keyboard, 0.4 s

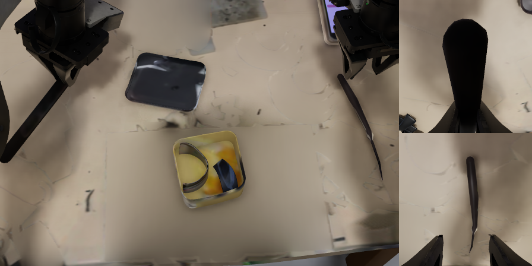R 231 602 431, 1 100 -10, 98 1 21, 37. L -187 602 419, -16 98 -12, 85 7 -52, 12. Camera 695, 0 88 48, 100 0 0

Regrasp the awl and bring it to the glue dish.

R> d3 f3 w5 k1 l1 x1 L> f2 x12
